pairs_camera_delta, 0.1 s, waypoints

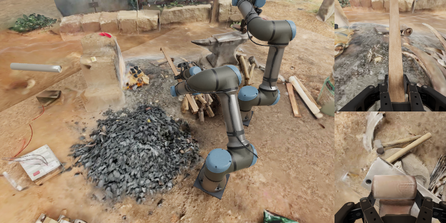R 634 -681 1737, 0 68 73, -60 58 -55, 82. L 89 -280 1699, -33 -6 94, 90 -30 30, 36. Camera 1289, 0 -70 -71

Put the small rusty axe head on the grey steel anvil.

R: position x=+7 y=+5 z=+16 rotation rx=-3.6 ry=+3.8 rz=-3.7 grip=-40 | L: position x=+0 y=+0 z=+0 rotation rx=-0.6 ry=+0.3 rz=-0.3 grip=-36
